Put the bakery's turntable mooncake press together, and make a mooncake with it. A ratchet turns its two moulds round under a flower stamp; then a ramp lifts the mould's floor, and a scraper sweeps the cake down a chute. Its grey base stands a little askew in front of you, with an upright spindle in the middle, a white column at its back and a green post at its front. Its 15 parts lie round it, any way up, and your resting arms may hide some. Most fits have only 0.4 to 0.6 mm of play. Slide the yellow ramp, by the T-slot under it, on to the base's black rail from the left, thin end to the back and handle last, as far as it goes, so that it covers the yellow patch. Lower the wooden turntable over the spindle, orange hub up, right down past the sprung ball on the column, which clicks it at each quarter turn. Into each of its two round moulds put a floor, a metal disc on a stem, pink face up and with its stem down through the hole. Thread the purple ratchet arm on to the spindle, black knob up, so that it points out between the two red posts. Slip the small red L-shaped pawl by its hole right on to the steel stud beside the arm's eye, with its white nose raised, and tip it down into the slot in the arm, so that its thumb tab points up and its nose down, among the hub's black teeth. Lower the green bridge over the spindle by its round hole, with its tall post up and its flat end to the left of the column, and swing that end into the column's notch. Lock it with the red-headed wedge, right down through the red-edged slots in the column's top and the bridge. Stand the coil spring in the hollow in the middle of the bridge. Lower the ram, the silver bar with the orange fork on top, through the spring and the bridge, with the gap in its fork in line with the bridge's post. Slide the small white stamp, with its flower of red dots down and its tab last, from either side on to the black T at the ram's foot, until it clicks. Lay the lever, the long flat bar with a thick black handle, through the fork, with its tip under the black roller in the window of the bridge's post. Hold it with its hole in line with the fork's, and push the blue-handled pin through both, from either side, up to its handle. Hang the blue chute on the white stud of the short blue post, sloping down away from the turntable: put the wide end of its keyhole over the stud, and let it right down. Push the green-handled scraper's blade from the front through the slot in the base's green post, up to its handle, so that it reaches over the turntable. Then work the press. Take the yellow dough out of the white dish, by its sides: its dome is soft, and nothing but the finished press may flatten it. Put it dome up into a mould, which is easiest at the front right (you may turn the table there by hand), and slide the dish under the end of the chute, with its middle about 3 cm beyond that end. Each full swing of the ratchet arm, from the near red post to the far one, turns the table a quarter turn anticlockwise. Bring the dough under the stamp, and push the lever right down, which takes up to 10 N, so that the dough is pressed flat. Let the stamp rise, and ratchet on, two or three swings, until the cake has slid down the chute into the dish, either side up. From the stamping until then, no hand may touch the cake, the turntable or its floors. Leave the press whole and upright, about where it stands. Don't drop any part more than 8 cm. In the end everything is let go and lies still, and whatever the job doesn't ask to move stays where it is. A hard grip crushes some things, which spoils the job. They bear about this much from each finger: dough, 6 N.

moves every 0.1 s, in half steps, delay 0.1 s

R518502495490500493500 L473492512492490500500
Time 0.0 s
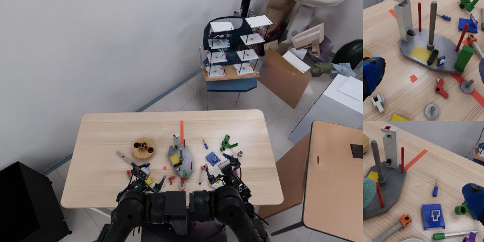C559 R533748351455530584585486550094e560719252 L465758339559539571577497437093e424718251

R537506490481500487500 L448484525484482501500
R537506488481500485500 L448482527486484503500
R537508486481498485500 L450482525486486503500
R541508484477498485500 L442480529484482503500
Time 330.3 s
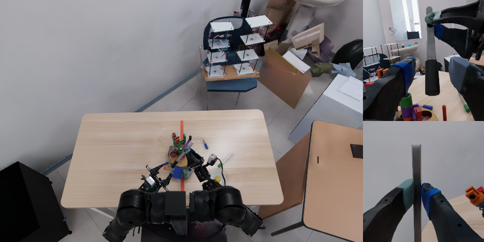C559 R500729359447473581542574553008e560731275 L485745342573462557565510424033e429733269

L502526502502500498500
L502520502
L502518502502500498500
L502516500
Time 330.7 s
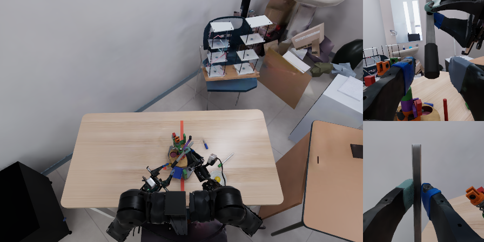C559 R500729359447473581542574553008e560731275 L485750343572460557565510425033e431735272

L502516500502500498500
L502516500504500498500
L504512500
L504506500
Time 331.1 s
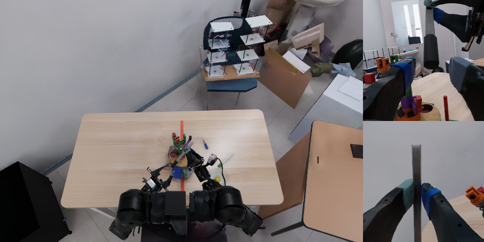C559 R500729359447473581542574553008e560731275 L485753343571458556565511425033e433736274

hold
hold
hold
hold
hold
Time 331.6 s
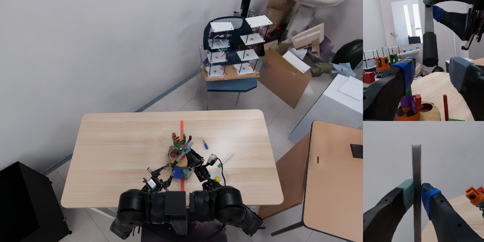C559 R500729359447473581542574553008e560731275 L485753343571458556565511425033e433737274

hold
L510484509498500504500
L521470519495500510500
L517468519
L509480513
L507490510
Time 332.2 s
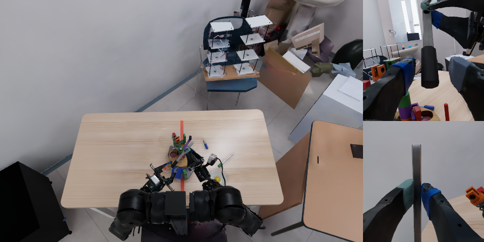C559 R500729359447473581542574553008e560731275 L489749346573462556564513425033e433736273

L505492510
L507490510
L507490510
L506492508
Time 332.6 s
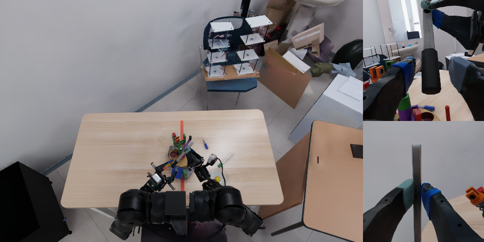C559 R500729359447473581542574553008e560731275 L490749347574463557564513425033e434737274

L504494506
L502496504
L500496504500500498473
L500496502500500498473
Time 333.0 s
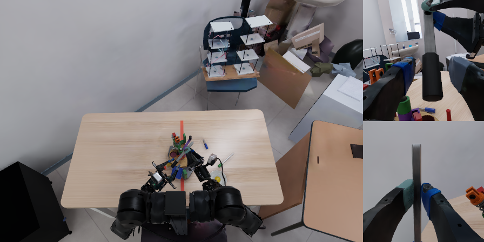C559 R500729359447473581542574553008e560731275 L491748348573462557565513425026e434737274

L500498502500500500487
L500498500500500500492
L500498500498500500492
L500498500500500500492
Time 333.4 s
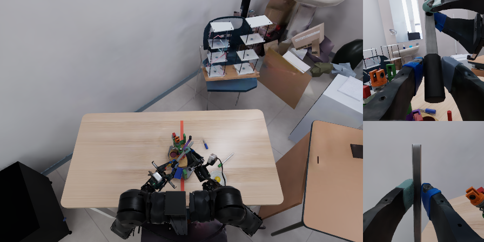C559 R501729359447473581542574553008e560731275 L491748348573462557565513425016e434737274

hold
hold
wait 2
R500502500500500500514
R500502500500500500513
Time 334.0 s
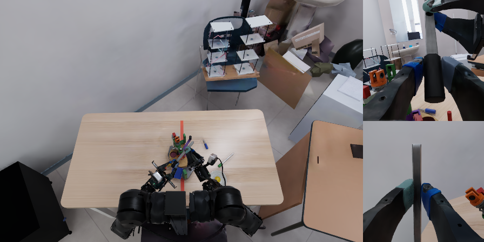C559 R501729359448473581542574553009e560731275 L491748349573462557565513425016e434737274

R500500500500500500510
hold
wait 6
R515510475500500498500 L491498510507498512490
R529518452498498496500 L483494517516496527490
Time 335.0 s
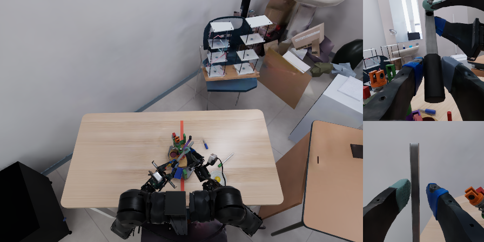C559 R501729359448472580542573553020e561730275 L492747348574463556564514425016e434737274

R523524475493488482509 L474492527522494533490
R511516511490478471509 L472488526522494531490
R508500539494476468513 L474490527522494533490
R503490548498476468509 L475490525522494533490
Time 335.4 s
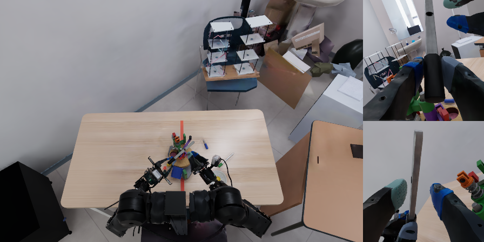C559 R503734356436484575545571553030e568725275 L487747353580473553560538430016e429735277

R501488552498478468513 L474488527522494531490
R503486554498478468509 L476488527524494531490
R503486554498476468513 L476488527524492533490
R505486556498478468509e497498554 L474488527522494533490
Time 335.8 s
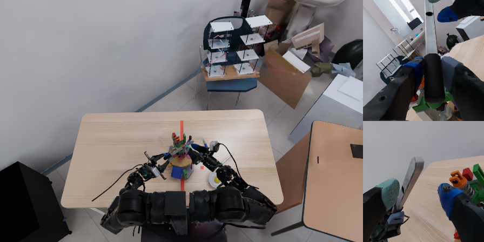C559 R502734364422504562550564559046e572721285 L482745357583484553550561439016e424732279

R503486556498478470513e489504555 L475488525522494531490
R501480558498478474509 L474488527524494531490
R499480558500478472513 L475488525522494531490
R499478558500478472509 L474486527522494531490
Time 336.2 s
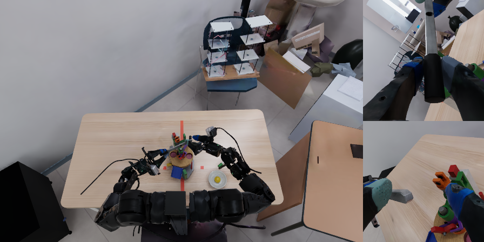C559 R502735373416527547553555565062e571720297 L477744362584496553535579451016e419729281

R495478558498476474512e459500580 L474486527524494531490
R495478558498476474509e449498581 L474486527524494533490
R491474560499478476513 L474486527522494533490
R489478555499478476509 L476486527522494529490
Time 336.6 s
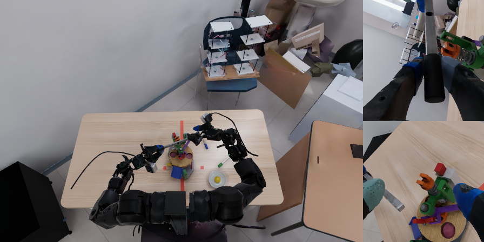C559 R502735382417547530552547571077e565719311 L472742367582508556516592464016e416726283

R490478537501486486505 L483488517515496517490
R491480520502496496500e467504522 L483488517515496519490
R496492506e474518504 L479490521520494527490
R492498500 L483488519515496517490
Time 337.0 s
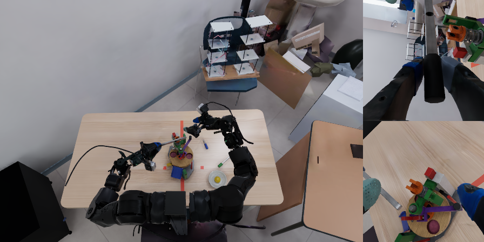C559 R501732389420555524551541576084e559716321 L468740370579516559500597475016e413723285

R494508496 L487488515513498515490
R498506498 L485492515513496519490
L485490515513496517490
Re484514499 L489490511511498513490
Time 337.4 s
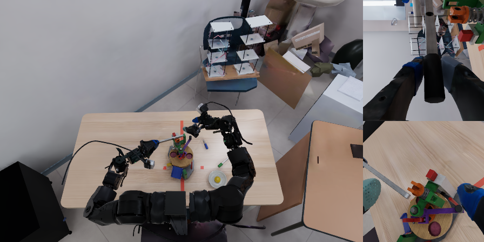C559 R500732388420555523550542575084e557717321 L465739373576520562487598483016e412721286

Re482516499 L495496512510498509490
R496500498 L501502512506498506490
R500504498 L505506512506498504490
L506506508
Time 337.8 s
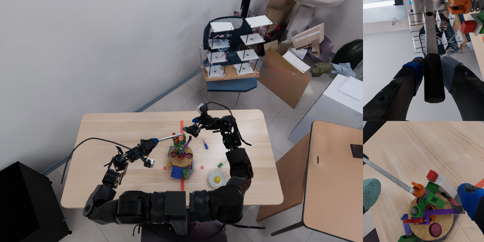C559 R500732388419554523550543575084e555719321 L465738375574522564481597489016e411721287

L502504506
L498500506
hold
hold
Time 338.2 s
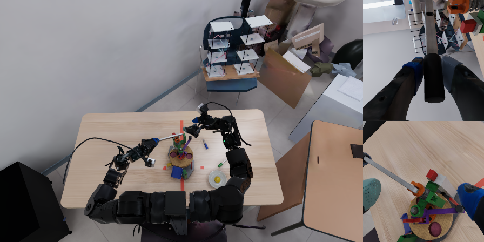C559 R500732388419554523550542575084e555719321 L465739376574522564480597489016e412722287

hold
hold
L500508500500498502490
L500514498
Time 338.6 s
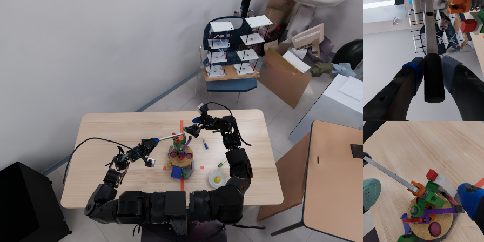C559 R500732388419554523550542575084e555719321 L465739376573522564480597489016e412722288

L502516494
L500514496
L500514498
L500516498
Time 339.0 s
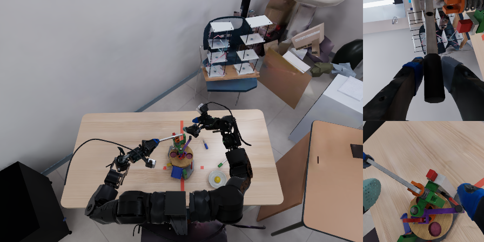C559 R500732388419554523550542575084e555719321 L465741376573522565480597490016e413722287

L500518498
L500514498
L500508498
hold
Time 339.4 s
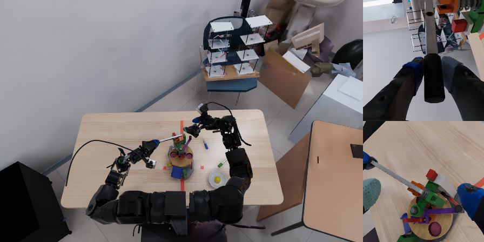C559 R500732388419554523550542575084e555719321 L465743376572522565480597490016e413723287

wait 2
L500506500502500502490
L498508504
L498510504
L500512504
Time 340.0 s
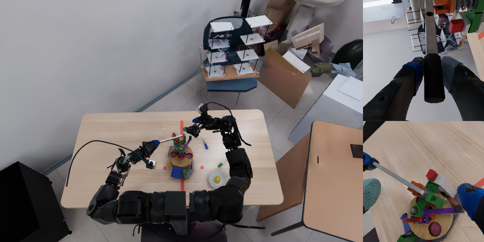C559 R500732388419554523550542575084e555719321 L465745376572522565479597490016e414724287

L500506500
L498500496
L500496496
L500498494
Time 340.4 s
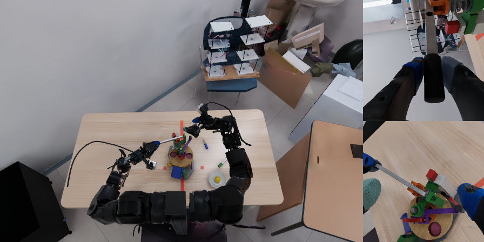C559 R500732388419554523550542575084e555719321 L465746375572523565479597490016e414724287

L500502498
L498508502
L498512504
L500514502
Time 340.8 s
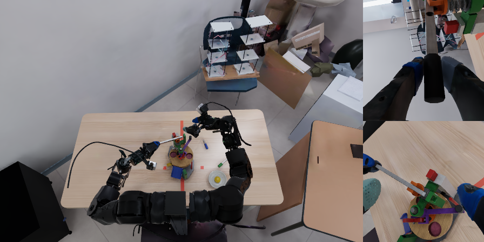C559 R500732388419554523550542575084e555719321 L465747375572522566479597490016e414724287

L502510500
hold
hold
hold
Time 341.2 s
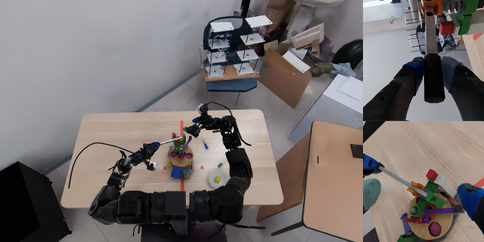C559 R500732388419554523550542575084e555719321 L465749375572522565479597490016e415725287

hold
L506502502
L510504505
L508502504
L508502504
L512502505498498500490
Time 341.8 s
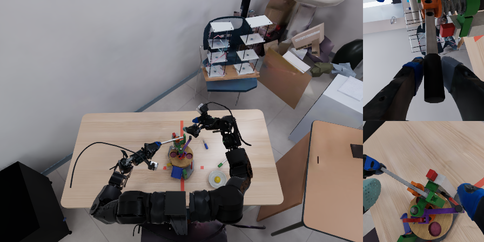C559 R500732388419554523550542575084e555719321 L467749376572522565479597491016e416726288

L510502505
L510502505
L510502507
L508502504
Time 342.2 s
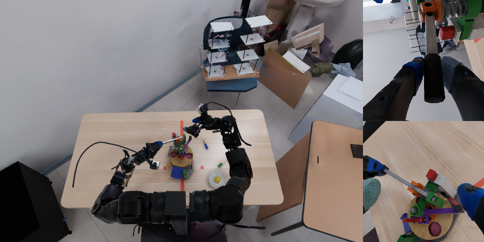C559 R500732388419554523550542575084e555719321 L469750377572522566479597490016e417727289

L508500504
L510502505
L508502504
L504502502
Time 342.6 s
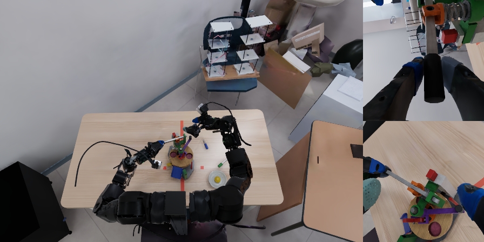C559 R500732388419554523550542575084e555719321 L471750378572522566479597490016e418727290

hold
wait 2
R512526497502508494492
R526554494503514488492
R535566488501516486495
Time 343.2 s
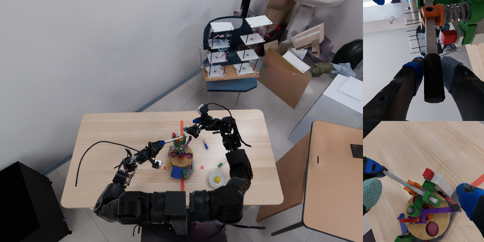C559 R502735389422556527554540574079e555720319 L471750378572522566479597490015e418728290

R539570488501518486491
R539570488501520486491
R537568486501518486495
R535568486501516486491
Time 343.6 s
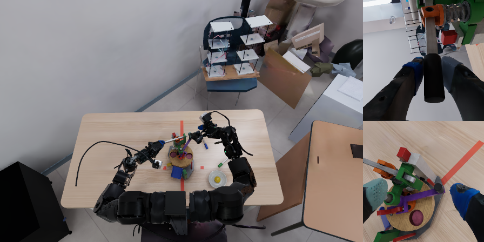C559 R509748388431562537566532567069e558724312 L471750378572522566479597490015e418728290

R537570488501518486491
R535568488501518488495
R533568486501518488491
R535568486501518486491
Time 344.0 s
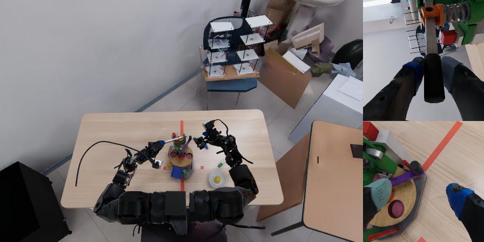C559 R516761387443567547577525559059e560727305 L471750378572522566479597490015e418728290

R533566484501516486495
R533568484501516486491
R535572484501518486491
R533570484501516488495
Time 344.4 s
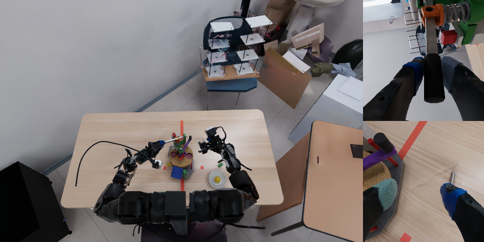C559 R523772386456571556586515549047e560729300 L471750378572522566479597490015e418728290

R527568484501516488487
R527562488501516488487
R519554487500512492493
R517542491500510494500
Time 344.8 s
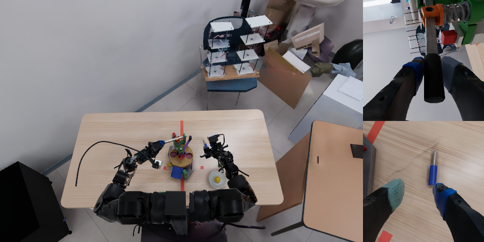C559 R530785384469573561592506539033e558731297 L471750378572522566479597490015e418728290

R508524492498506496500
R502520500500504498500
R502522506502504498500
R504522506500504496500
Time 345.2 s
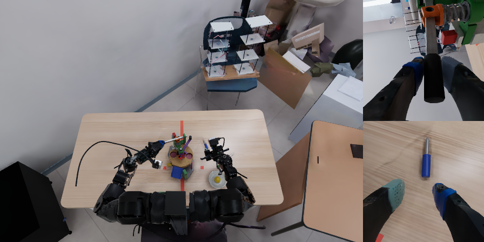C559 R532791382474574562594504534032e556732297 L471750378572522566479597490015e418728290

R501512510
R499508510502502498500
R501508510
R499508510502502498500
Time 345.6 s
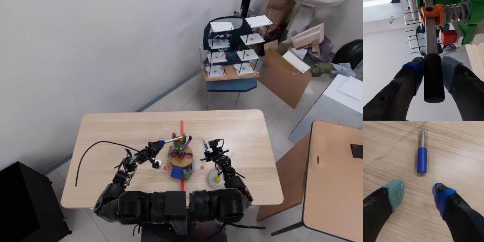C559 R533795383477575562595502532032e554733298 L471750378572522566479597490015e418728290

R501508510
R498504508
R500498508
R498494508
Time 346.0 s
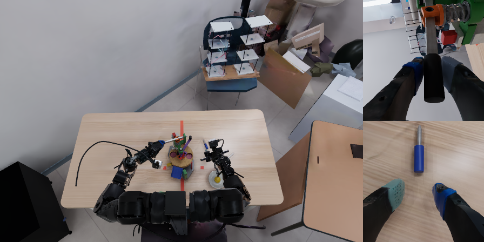C559 R534797383478575562595501531032e553733299 L471750378572522566479597490015e418728290

R498494506
R498496504
R498496504
R500496504
R500498504
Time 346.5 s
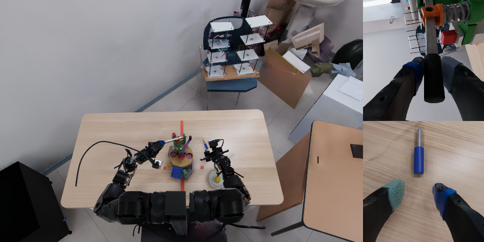C559 R534797384478575563595501531032e553733300 L471750378572522566479597490015e418728290

hold
hold
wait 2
R496512506
R491520512502500500500
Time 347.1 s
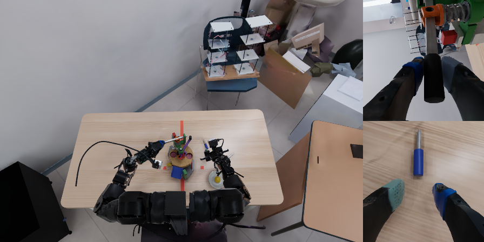C559 R534797385478574563595501531032e552733300 L471750378572522566479597490015e418728290

R491516510
R491512514
R495510516
R495510514
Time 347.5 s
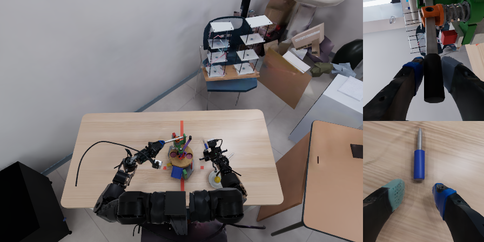C559 R532800386478574564595501531032e549733304 L471750378572522566479597490015e418728290

R495506514
R497508512
R495508512
R495506510
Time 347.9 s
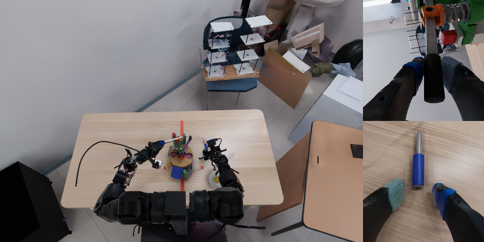C559 R532802388478574564595501531032e547733307 L471750378572522566479597490015e418728290

R496502508
R498502506
R500502504500500500468
R500500502500500500468
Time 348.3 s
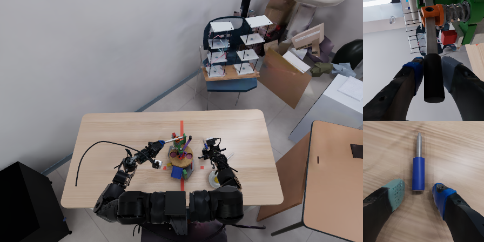C559 R531803390478574564595501531025e545732310 L471750378572522566479597490015e418728290

R500498502500500500483
R500498500500500500489
R500500500500500500489
R502502500500500500489
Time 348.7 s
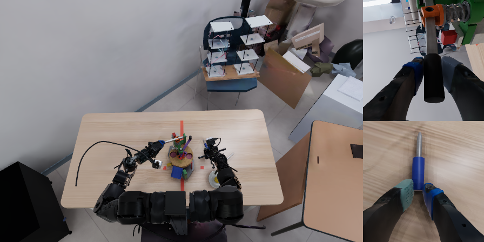C559 R531803390478574564595501531012e545732310 L471750378572522566479597490015e418728290

hold
hold
hold
hold
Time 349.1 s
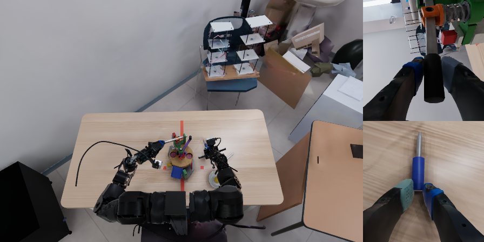C559 R531803390478574564595501531012e545732309 L471750378572522566479597490015e418728290

R494464498
R490432493
R477410477506504506490
R471416452502506508490
R453422439499504512490
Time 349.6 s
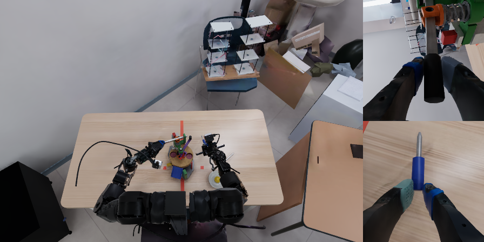C559 R527788389477572566595502530012e551733301 L471750378572522566479597490015e418728290

R449422439497502514490
R446424437495500518490
R443424439495498520490
R438430436491494523490
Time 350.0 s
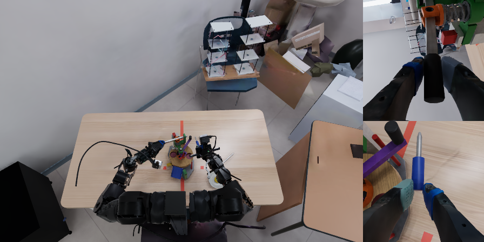C559 R515771378470570565595513529012e555734292 L471750378572522566479597490015e418728290

R434434436487490525490e492506473
R447452447487488519490e491506483
R458470462489490517490
R472482472491492512490
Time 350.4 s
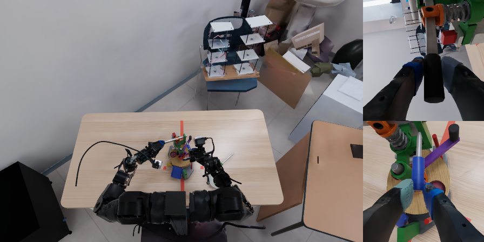C559 R503759367456569557589529535012e554735288 L471750378572522566479597490015e418728290

R479488479493494510490
R481488481494496508490
R487492483494496506490
R491496489496498504490
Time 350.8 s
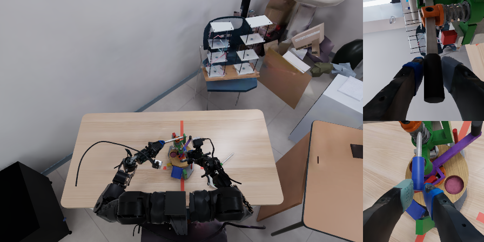C559 R499756363449569552586535537012e554735287 L471750378572522566479597490015e418728290

R492500498496498502490
R490498503498498504490
R488496507
R488496507498498504490
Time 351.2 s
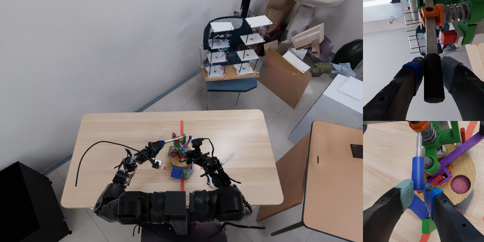C559 R497756363447568551585537538012e553735288 L471750378572522566479597490016e418728290

R488496507
R494498506
hold
hold
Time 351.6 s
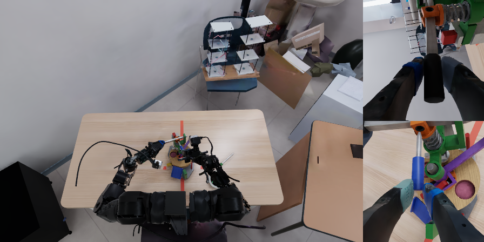C559 R495755364446568550584539538012e552736290 L471750378572522566479597490016e418728290

hold
R498500504
R495498510498498500490
R493496512
R493498512
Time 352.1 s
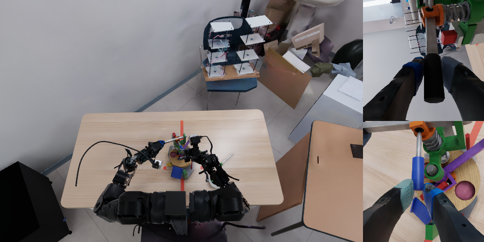C559 R495755365446568549584539538012e551736291 L471750378572522566479597490016e418728290

R493500514
R497500510
R495500510
R493500512
